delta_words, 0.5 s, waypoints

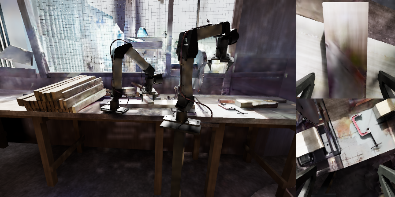R 449 52 910, 20 88 42, 91 -1 -41, 90. L -2 310 1077, -7 97 24, 96 0 29, 89. Camera 356, 0 27 96, 100 0 0

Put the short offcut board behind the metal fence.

R left 27 down 23 near 2 tipaway 3 cw 7 tipleft 5 L right 0 close 61
